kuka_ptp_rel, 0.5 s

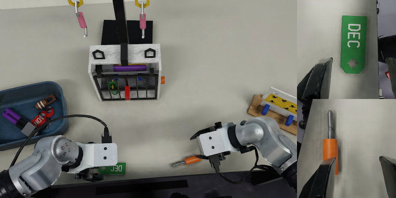R joints -24 -67 30 -9 14 1 61, 222 -127 52, 4 62 -79, 96 19 20, 39. L joints -39 71 -43 -37 -21 49 -57, 189 107 51, -5 -41 -91, -100 6 3, 47. Camera 64 3 709, 41 -2 -91, -6 -100 0

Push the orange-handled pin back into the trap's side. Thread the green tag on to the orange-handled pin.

R: PTP_REL {A1 -2.23, A2 0.16, A3 1.60, A4 5.80, A5 2.50, A6 -2.03, A7 6.84}
R: GRIP(37.6)
L: PTP_REL {A1 0.19, A2 -0.11, A3 0.01, A4 -0.13, A5 0.21, A6 0.32, A7 -0.27}
L: GRIP(47.8)
